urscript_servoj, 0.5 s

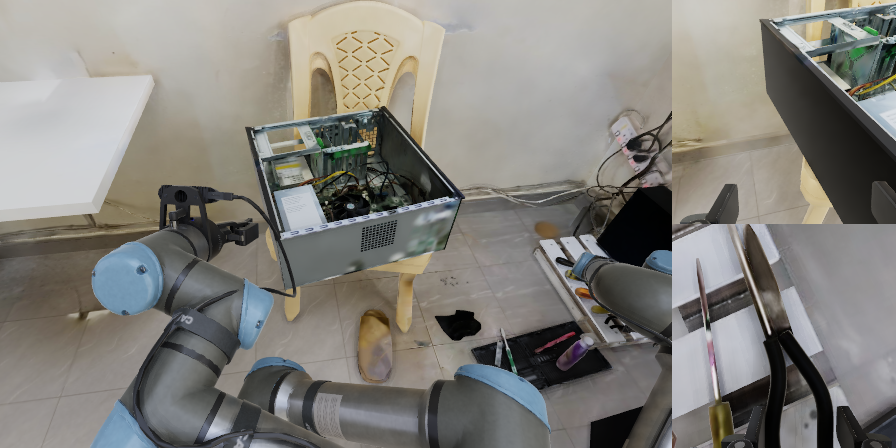R joints -126 -153 -67 -45 80 66, 543 -848 111, -5 -21 -98, -97 22 0, 50. L joints -14 -31 -128 -92 36 66, 377 293 669, 84 -2 -54, -1 -100 2, 88. Camera -91 49 1167, 69 5 -72, 7 -100 0
servoj([-2.2035, -2.6729, -1.1659, -0.7882, 1.4043, 1.1574]) # right
rq_move(111) # right
servoj([-0.2362, -0.5482, -2.2259, -1.6094, 0.6253, 1.1598]) # left
rq_move(0) # left

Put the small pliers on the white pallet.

servoj([-2.2035, -2.7073, -1.1574, -0.7623, 1.4042, 1.1578]) # right
rq_move(228) # right
